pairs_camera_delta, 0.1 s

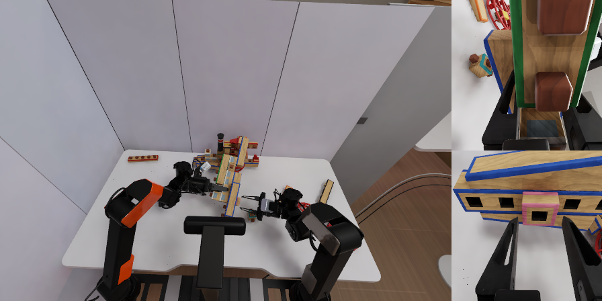R 69 209 747, -96 -14 24, 21 -92 33, 39. L -1 159 759, 99 15 2, 7 -32 -94, 31. Camera 808, 4 -69 -72

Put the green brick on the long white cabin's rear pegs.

R: position x=+35 y=+1 z=-8 rotation rx=-3.9 ry=+4.2 rz=+3.0 grip=-1 | L: position x=+0 y=+0 z=+0 grip=-31
